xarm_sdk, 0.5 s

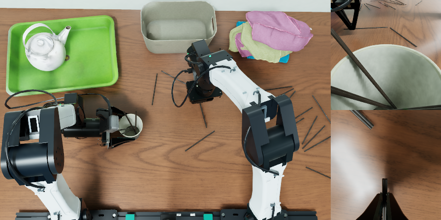R 386 -107 28, 0 1 -100, 21 -98 -1, 3. L 274 118 64, 6 -97 -23, -100 -6 0, 67. Camera 44 39 904, 33 -3 -94, -1 -100 3
right.set_servo_cartesian([386.2, -106.7, 28.0, -179.5, -0.3, 11.8])
right.set_gripper_position(26)
left.set_servo_cartesian([274.1, 117.9, 63.5, -179.7, -76.5, -86.8])
left.set_gripper_position(620)

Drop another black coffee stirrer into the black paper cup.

right.set_servo_cartesian([361.3, -38.3, 155.2, -175.7, -26.6, 19.0])
right.set_gripper_position(0)
left.set_gripper_position(610)
